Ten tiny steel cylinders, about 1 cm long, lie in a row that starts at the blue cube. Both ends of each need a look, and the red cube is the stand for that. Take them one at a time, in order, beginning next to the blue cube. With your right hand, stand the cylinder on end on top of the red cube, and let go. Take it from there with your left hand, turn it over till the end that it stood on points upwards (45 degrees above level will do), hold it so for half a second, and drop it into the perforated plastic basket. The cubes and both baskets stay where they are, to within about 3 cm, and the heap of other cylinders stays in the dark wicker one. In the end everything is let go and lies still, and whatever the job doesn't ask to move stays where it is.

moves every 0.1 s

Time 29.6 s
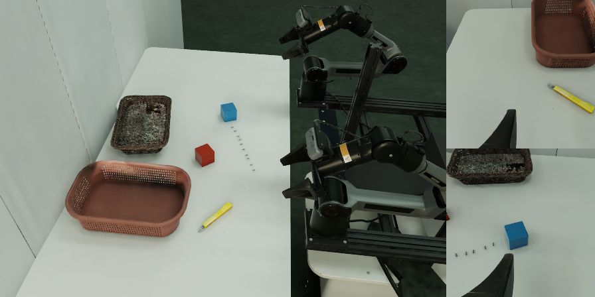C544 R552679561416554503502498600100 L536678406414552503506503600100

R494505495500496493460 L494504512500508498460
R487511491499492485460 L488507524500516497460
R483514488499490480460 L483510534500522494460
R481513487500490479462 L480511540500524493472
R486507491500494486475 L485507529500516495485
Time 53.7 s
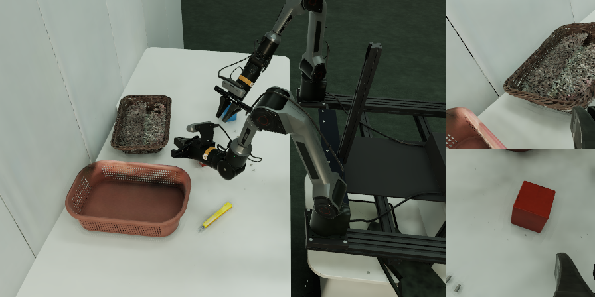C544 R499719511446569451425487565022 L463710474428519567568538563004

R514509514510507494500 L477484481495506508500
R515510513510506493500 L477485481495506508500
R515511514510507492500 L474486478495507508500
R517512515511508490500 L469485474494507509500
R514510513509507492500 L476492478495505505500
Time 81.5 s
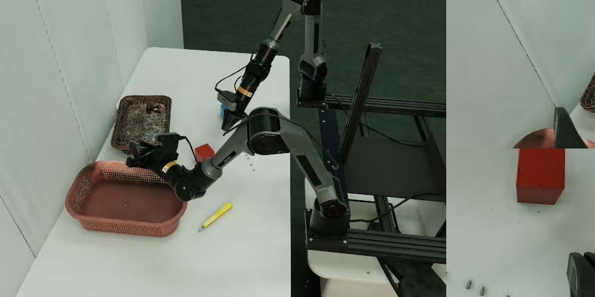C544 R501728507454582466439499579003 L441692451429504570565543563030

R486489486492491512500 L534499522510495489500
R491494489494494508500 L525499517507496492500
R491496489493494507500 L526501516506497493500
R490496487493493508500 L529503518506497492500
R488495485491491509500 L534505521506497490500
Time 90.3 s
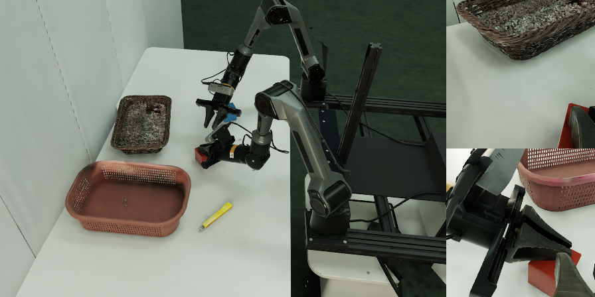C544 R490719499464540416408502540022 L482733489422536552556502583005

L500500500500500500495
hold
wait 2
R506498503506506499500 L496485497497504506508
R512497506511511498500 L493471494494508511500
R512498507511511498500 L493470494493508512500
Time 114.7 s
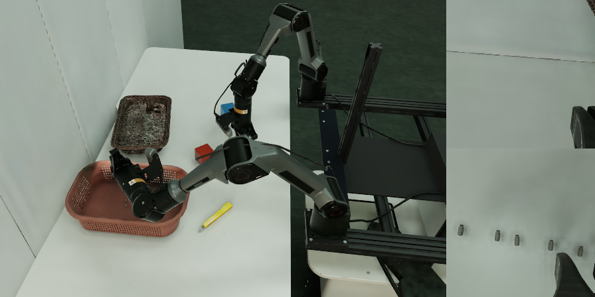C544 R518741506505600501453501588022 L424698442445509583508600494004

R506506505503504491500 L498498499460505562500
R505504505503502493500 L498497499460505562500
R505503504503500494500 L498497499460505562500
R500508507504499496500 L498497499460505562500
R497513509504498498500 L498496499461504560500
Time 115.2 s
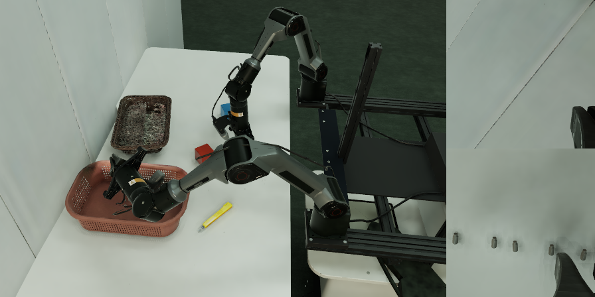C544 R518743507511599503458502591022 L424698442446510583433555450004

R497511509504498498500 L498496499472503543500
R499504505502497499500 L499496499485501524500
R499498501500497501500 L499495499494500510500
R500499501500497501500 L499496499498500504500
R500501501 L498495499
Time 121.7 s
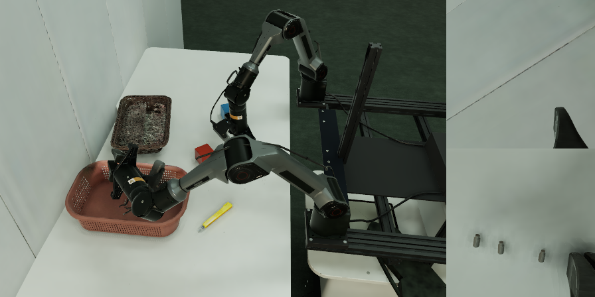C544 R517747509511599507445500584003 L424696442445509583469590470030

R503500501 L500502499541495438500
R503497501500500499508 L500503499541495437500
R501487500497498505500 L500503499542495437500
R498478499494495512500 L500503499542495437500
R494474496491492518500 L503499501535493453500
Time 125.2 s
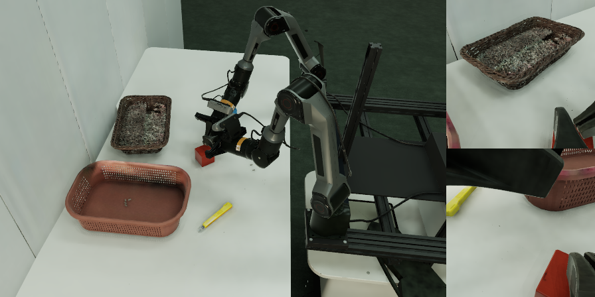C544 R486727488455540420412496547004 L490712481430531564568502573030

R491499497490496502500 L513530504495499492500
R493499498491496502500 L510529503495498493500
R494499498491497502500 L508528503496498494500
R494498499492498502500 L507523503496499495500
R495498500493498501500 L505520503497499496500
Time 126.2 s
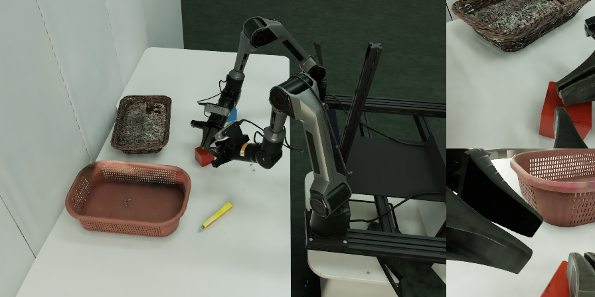C544 R485729485462526411408501540004 L493725482430543557563501577030

R496503504 L503507502
R497505505 L502504502
R497503505 L502503502
R496502504 L502502502
R496502504 L502501502
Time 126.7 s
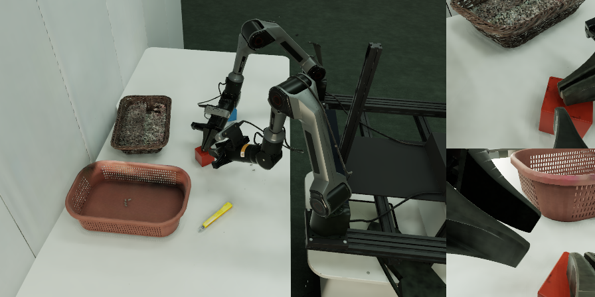C544 R485732486462525411408503540004 L493726482430544557563501577030

R496500504 L502501502
R496498504 L502501502
R495498504 L502501502
R496498503 L502501502
R496498503 L502501502
R496498503 L502501502
R496498503 L501501501
R496498503
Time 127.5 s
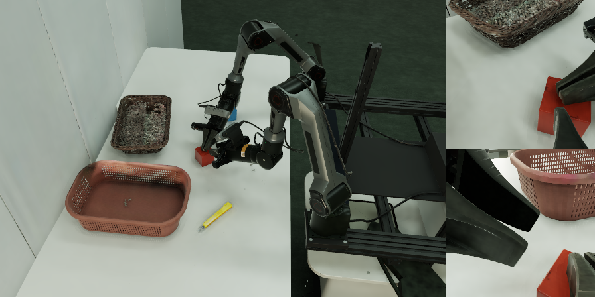C544 R485732486462525411408502540004 L493726482430543557564501577030

R496498503
R497499502
R498499501
hold
hold
hold
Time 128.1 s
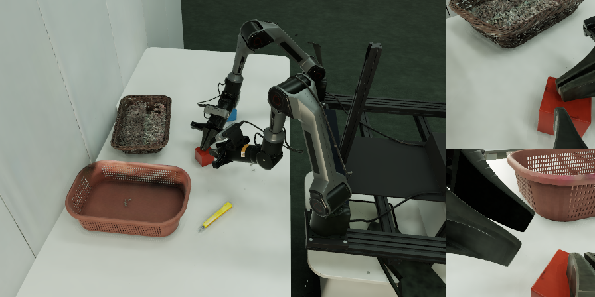C544 R484732487461524411409502540004 L493726482430543557564501577030

R500497500500500500519
R500494500500500500519
R500489500501500500510
R500484501501501499500
R506479513506501497500 L493501506501498501500
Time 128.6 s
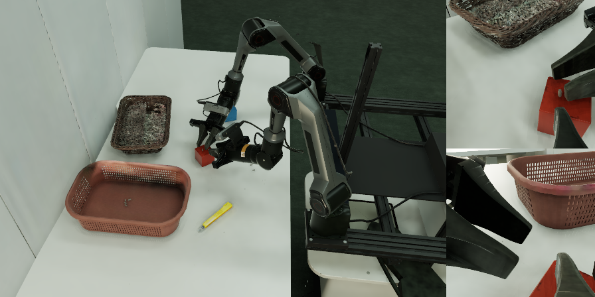C544 R484728487461524411408500540021 L493727482430543557564501577030

R512479524510501494500 L484502511502496502500
R515482529512500493500 L480502513503495503500
R514489530512502493500 L479504513502494503500
R513496527512503493500 L481506512502494503500
R511500523511503494500 L483506510501495502500
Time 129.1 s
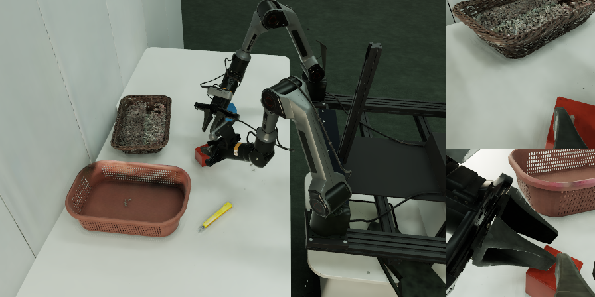C544 R488720497462538415409500541021 L485729487426539554559501581030

R509502519510503495500 L486505508501496502500
R506503512507502496500 L490505505501497502500
R504503507504502497500 L494507503501498502500
R503503505502502497500 L496506502
R501500502500501498500 L497503501
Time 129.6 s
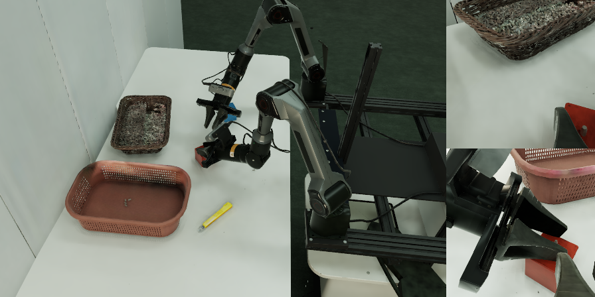C544 R490720500463543418409500541021 L482732489424537553557502582030

R500498499498500499500 L498502501
R500495497497499500500 L498501501
R499494496496499500500 L498501501
R499496497497500499500
hold
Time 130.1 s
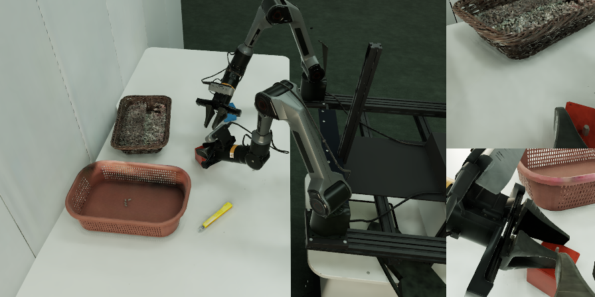C544 R490718499463540416408500540021 L482733489423537553557502582030

hold
hold
L499499499501498500495
L500500499501499500495
L500500500501499500495
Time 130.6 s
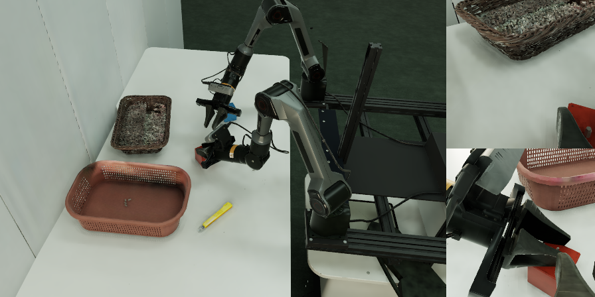C544 R490718499463540416409501541021 L482733489423536552557502582025

L501500500501499500495
L501500501500500500495
L501499501500500500495
L500499500500500500495
L500500500500500500495
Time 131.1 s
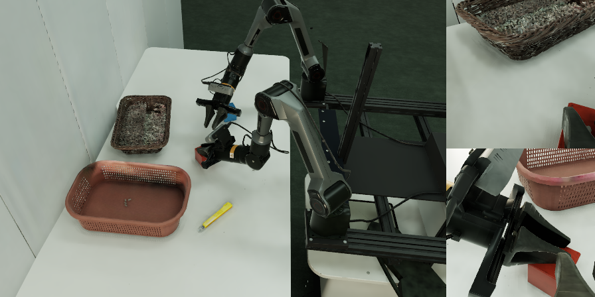C544 R490718499463540416409502541021 L482733489423536552556502583016

L501500500500500500495
L501499500500500500495
L500500500500500500495
L500500500500500500495
L501499500500500500495
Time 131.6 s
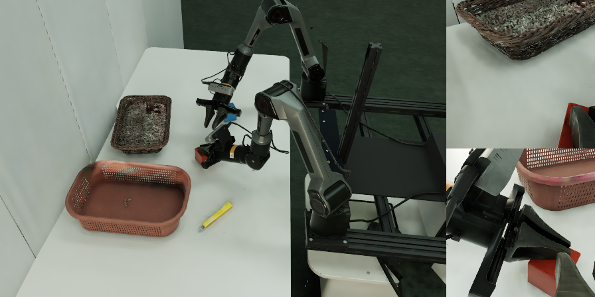C544 R490718499463540416409502541021 L482733489423536552556502583005

L501500500500500500495
L500500500
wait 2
R503499504505505500500 L497485498497504505508
R506498509510511499500 L494470495494507511500
R506498510510511499500 L494470494494508512500
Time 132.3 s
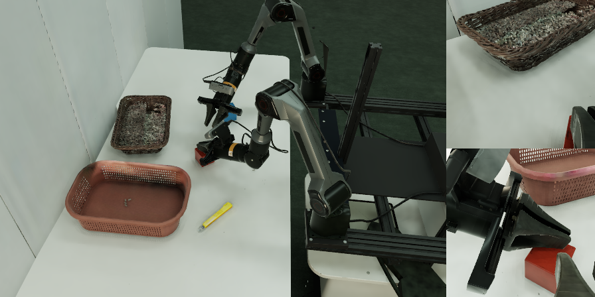C544 R490718501458545421412501547021 L480728489422533554559508580004

R509500509512511498500 L489470489493509512500
R512501509513511498500 L485470484493510513500
R514502508514511497500 L484471483493509512500
R516503507513510496500 L481474480492509512500
R518505507513509495500 L479477478492509512500
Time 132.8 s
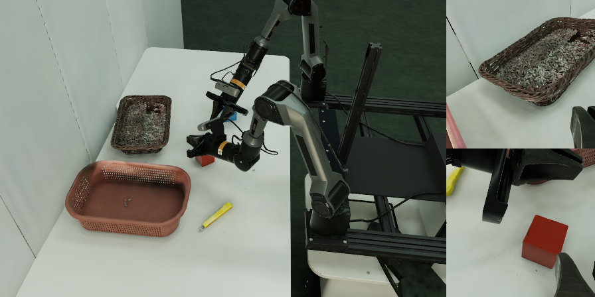C544 R494718503450558436419495559021 L472716483424523561565524572004

R520507506514509494500 L477478476491510511500
R516506505511507496500 L484485483493508508500
R517507505510506495500 L482485484494507508500
R519508503511506493500 L478484481494507509500
R522510502512506492500 L473482477493508510500
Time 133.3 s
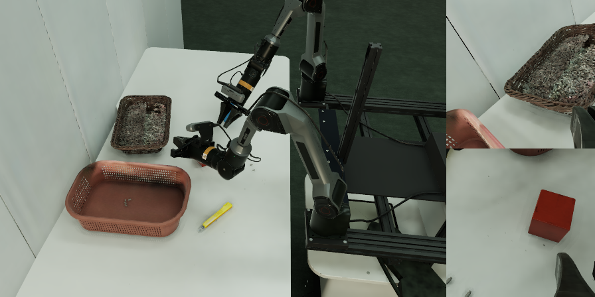C544 R501720503450571450425492565021 L462710474428518567568538563004

R518508503510505493500 L479486481494506508500
R517508503509505493500 L479487481494506507500
R518509501510504492500 L476488478494507507500
R519509499511505490500 L472487474494507508500
R514506500508504493500 L478493479495505505500
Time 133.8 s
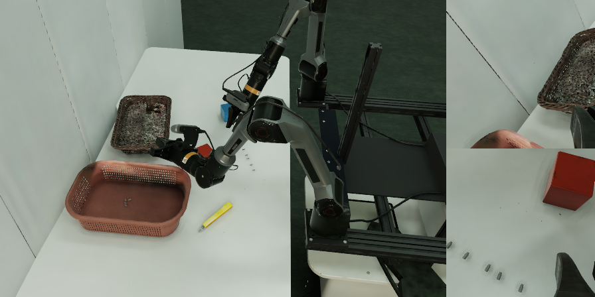C544 R508725503456582464428492569021 L451703465432513572567551554004

R513507500508504492500 L479496479495505505500
R514509500508505490500 L475497476494506505500
R516512499510506488500 L471495473494506507500
R514511500509504491500 L478496477495504505500
R513512501509504491500 L478496478495505505500
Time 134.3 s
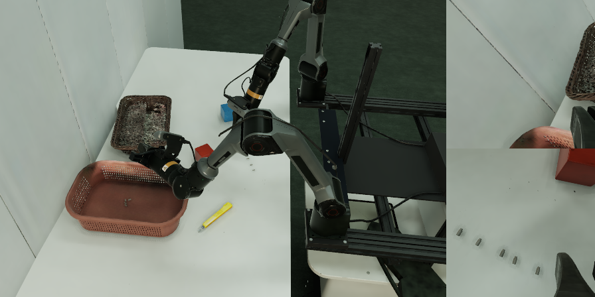C544 R513728502464590475432493573021 L440700456436511576565561546004

R513512501508505489500 L476495477496506506500
R513513501509505488500 L471493474495507507500
R512511501507504490500 L478495477496505505500
R513513501509505487500 L479496478496505505500
R514516500511507484500 L477497477496506506500
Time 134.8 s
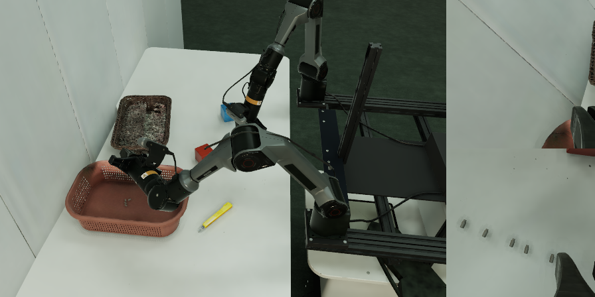C544 R516732501476596486438496578021 L429697447442509581561570536004

R515518500512509481500 L479497479497505505500
R515518501511510480500 L484499482497503503500
R513516503509509482500 L493500490485503521500
R511514503508509483500 L497500495473504539500
R509512504507508485500 L500501497463504554500
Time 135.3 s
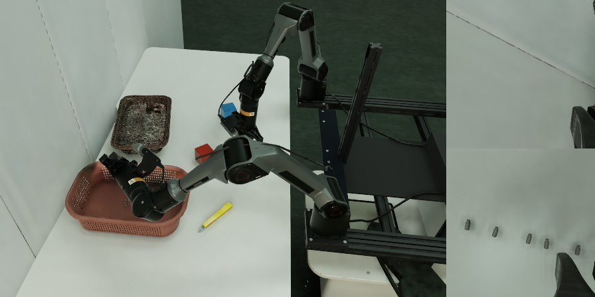C544 R520739499498600498449500586021 L424697443445508583539590517004

R507510505506507486500 L500501497460504559500
R506508506505506489500 L499501497460504560500
R505506506504504490500 L499501497460504560500
R504504506503503493500 L499500497460504561500
R504502506503502494500 L499500497459504561500
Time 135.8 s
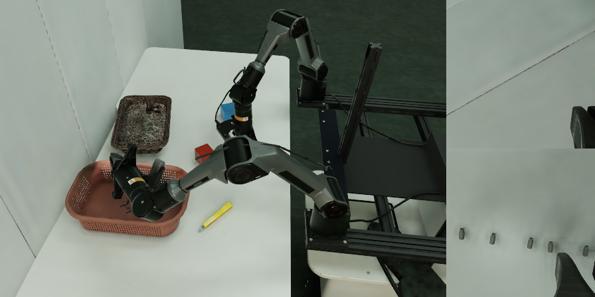C544 R521742499510599502457502590021 L424697443446508584457583464004

R499508508504500497500 L499500497459504561500
R495513510504499498500 L499500497461504558500
R496511510504499498500 L499499497472502541500
R497504506502498499500 L499499497485501522500
R499498501 L500499497494500508500
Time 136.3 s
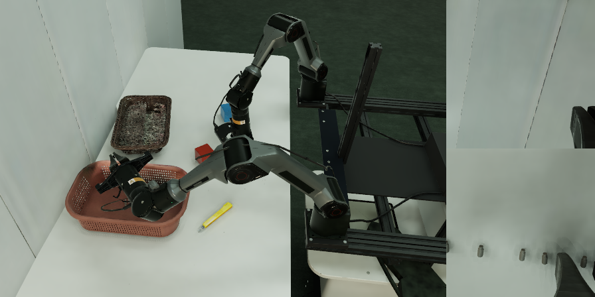C544 R520746500513599504458501591021 L424697443446509584420526446004

R499499501 L500499497498499503500
R500501502 L500499497
R500504503 L500499497
R501507504 L500499497
R500508503 L500499497
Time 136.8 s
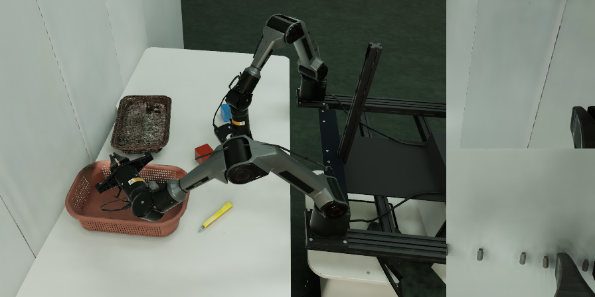C544 R520746500513599505458501591021 L424697443446509584419524446004

R500508503 L500499497
R500508503 L499498497
R500504503 L499497498
R500501503 L499498499
R500499503 L499498499
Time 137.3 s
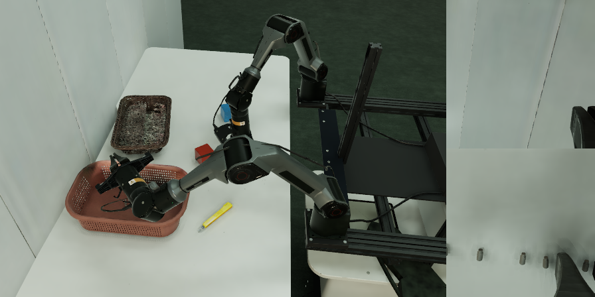C544 R520747500513599505458501591021 L424697442446509584420523445004

R500500503
R500500503
R500500503
R500500503
R500500503
R500500503
R500500502
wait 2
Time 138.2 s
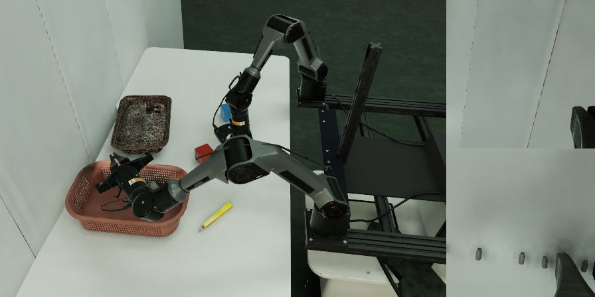C544 R520747501513599505457501590021 L424696442446509584420523445004

hold
R500500500500500501495 L499501500499500500527
R500500500500500501495 L499501500499500500527
R500501500500501500495 L500501500500500500515
R501501501500501500495
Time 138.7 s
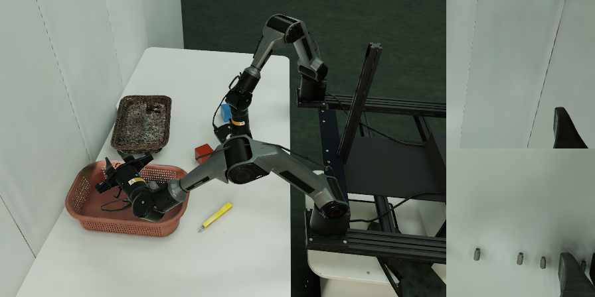C544 R519747501512599506456500590015 L424696442446509584420523445030

R501501501500501500495
R501502501500501500495
R501502501500501500495 L499500500513498480500
R502502501500501500495 L499501500526497460500
R502503501500501500495 L500501500536496444500
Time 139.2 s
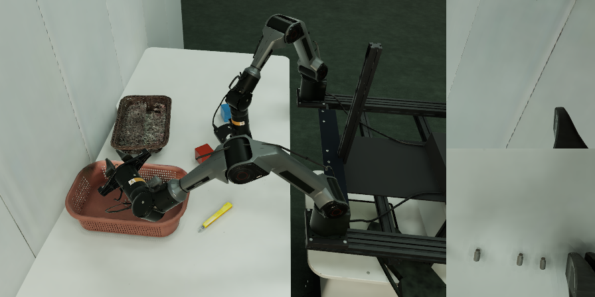C544 R519747501512599505456500590004 L424696442446509584430551449030

R502503501500501499495 L499500500539495439500
R502500501 L499501500540495439500
R502497501 L499501500540495439500
R500488500497498505500 L499501500540496439500
R498478499493495512508 L499501500540496438500
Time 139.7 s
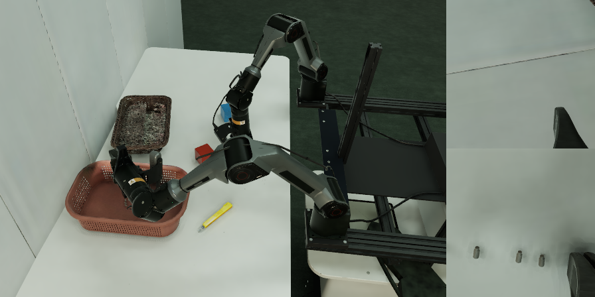C544 R519745501510599504456500590003 L424696442445508583503600492030

R494474498491491518500 L499502500541495438500
R491475495489489520500 L499502500540495438500
R489478494489488521500 L503498502534494454500
R488479494488488521500 L506493504528491470500
R485479494487488521500 L515491509522489481500
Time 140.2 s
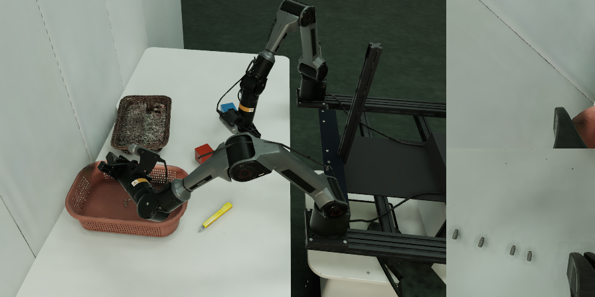C544 R515737500483598489443499582003 L426696441440505580560569540030

R484478492487489520500 L521489515520488484500
R482479492487490519500 L529491522517490485500
R481481493488491518500 L534493524515491485500
R483485495490493514500 L529495520511494488500
R484486495490494513500 L530498520509495489500
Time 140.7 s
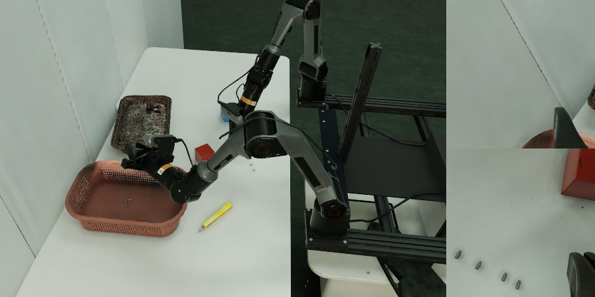C544 R508731497464589471432496573003 L438692449429503571564546562030

R484487495490494512500 L532500522508496490500
R484486495489494512500 L537502524508496489500
R488488496492496509500 L528502519506497492500
R487489495491496509500 L528504519505498492500
R485490495491494510500 L531505521505499492500
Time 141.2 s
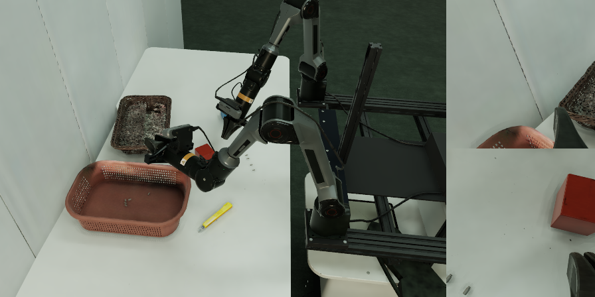C544 R501727495455579458428495569003 L451692456425506566565531570030

R483490494489493511500 L536507524505499490500
R488494495492495508500 L528505520503500493500
R489496495491495507500 L528507519503500493500
R487497494491494507500 L531509520503500492500
R485497494489493508500 L537512524503501491500
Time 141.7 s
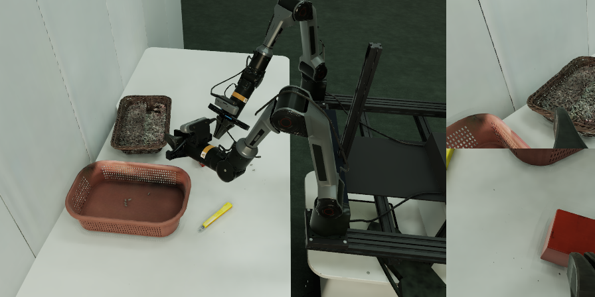C544 R495725493450567445423494563003 L464695464425511566566519572030

R489497494491494506500 L529509519502501493500
R488496493490494506500 L528512518501501493500
R486495492488494507500 L530515520501501492500
R484495491486493508500 L535518523500502490500
R487494493489495506500 L527514518500502493500
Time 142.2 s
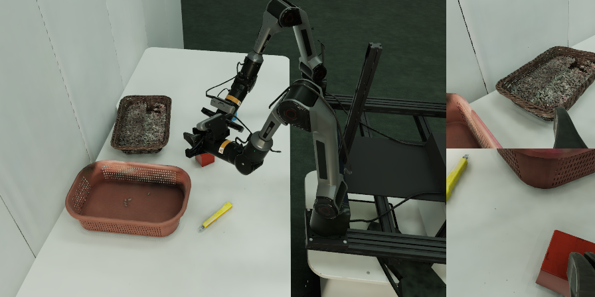C544 R490726491451555432418496557003 L476700471427518566568511572030

R489495493490494506500 L526517517499501493500
R490497493489494506500 L527521518499501492500
R490498493488493506500 L531527521498501490500
R493497495491495504500 L522521515498501492500
R494496495491495504500 L520528513497500492500
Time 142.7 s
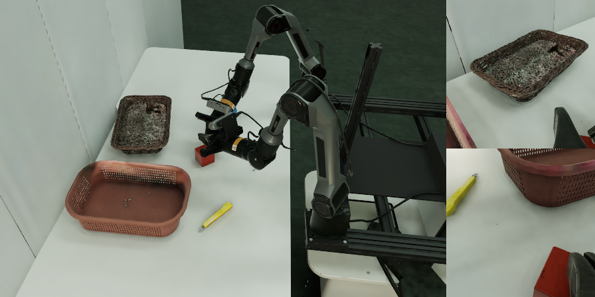C544 R486727488454543422414498550003 L486706477429526566569504572030

R494498494489495504500 L520534514496499491500
R494498495490495504500 L519533513496499491500
R495498496490495504500 L516532511495499492500
R496498496491495503500 L512532508495498493500
R497497497492496503500 L510528507495499494500
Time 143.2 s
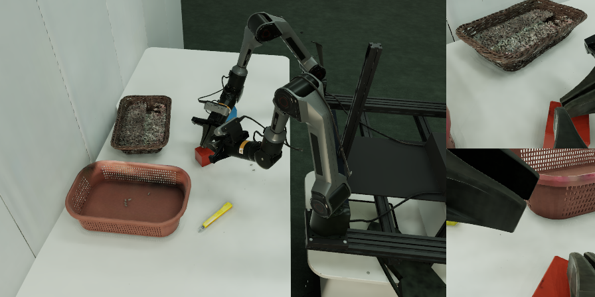C544 R484729487458532415410501544003 L492718480430537561566501575030

R498497497493497502500 L506524507496499495500
R498497498494497502500 L504520507497499496500
R498497498494498502500 L503517507498499497500
R499497499495498502500 L503513507
R499496499496499502500 L502511507499500499500
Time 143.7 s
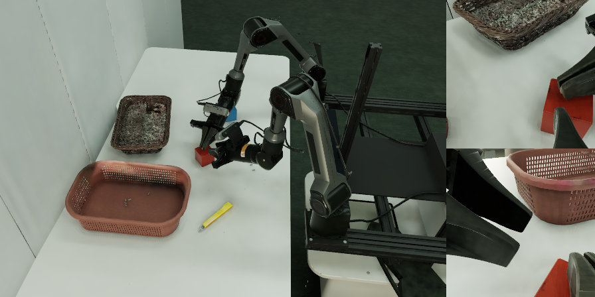C544 R484729486461527412409502541003 L493725480430543557564501577030

R499498501497499501500 L502507507
R499501502 L501504506
R500503503 L501501506
R500502502 L501501507
R499501502 L501500507
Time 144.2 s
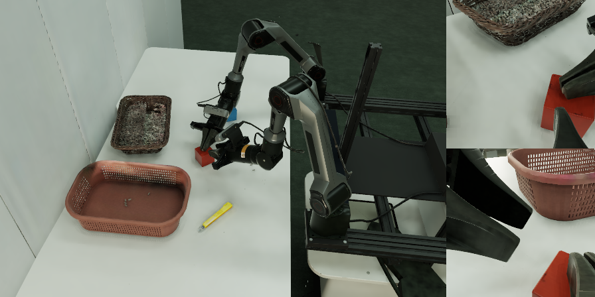C544 R484732486462526411409502540003 L493726480430544556563501578030

R499500501 L501500506
R499498501 L502501506
R499498501 L502501506
R499498501 L502501506
R499498501 L502501506
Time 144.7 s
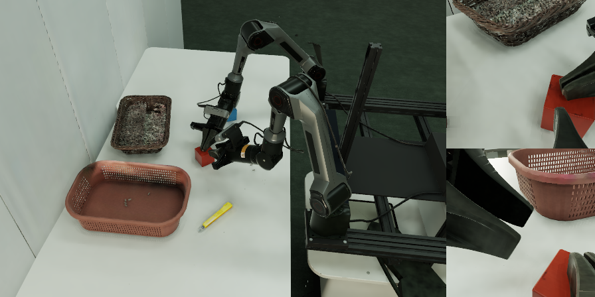C544 R484732486462525411408502540003 L493726481430544556563501578030

R499498501 L502501506
R499498501 L501500506
R499498501 L500498504
R499498501 L500498503
L500498502
L500498502
L500499502
L500498502
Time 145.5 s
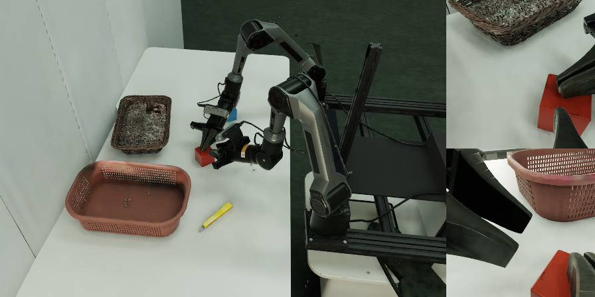C544 R484732486461524411408502540003 L493727482431544557564501577030

L500498502
L500498502
L500498502
L500498501
L500498501
L500499502
R500498500500500500520 L500499501
R500495500500500500520 L500498501
R500490500501500500510 L500498501
R501484501 L500499501
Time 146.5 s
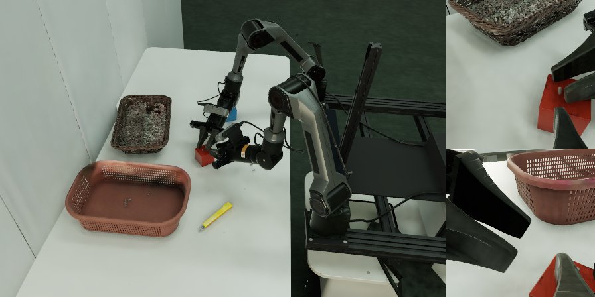C544 R484729486461523411408501540022 L493727482431544557564501577030

R507480513506500497500 L491500507501499502500
R513481524510500494500 L483501512502496503500
R514483529512501493500 L478502514503495504500
R513491529513502493500 L478504513503495504500
R512497526513502494500 L480505512502495503500
